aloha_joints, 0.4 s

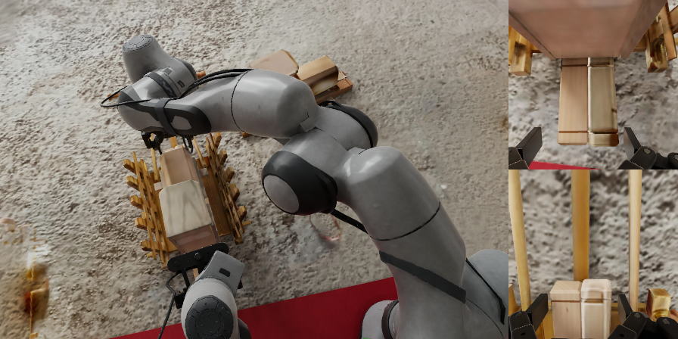R joints 15 60 12 -60 -6 109 31, 669 -11 57, -19 1 -98, -12 -99 1, 79. L joints 30 -24 -101 -165 -63 175 -5, 275 43 84, 35 -3 -94, -13 -99 -2, 88. Camera 83 15 972, 42 -20 -89, -42 -91 0
[0.521, -0.413, -1.769, -2.885, -1.102, 3.059, -0.081, 1.00, 0.258, 1.047, 0.213, -1.041, -0.105, 1.901, 0.533, 0.90]

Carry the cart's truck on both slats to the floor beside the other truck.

[0.729, -0.381, -1.974, -2.841, -1.204, 3.118, 0.026, 1.00, 0.247, 1.022, 0.216, -1.122, -0.101, 1.973, 0.535, 0.89]
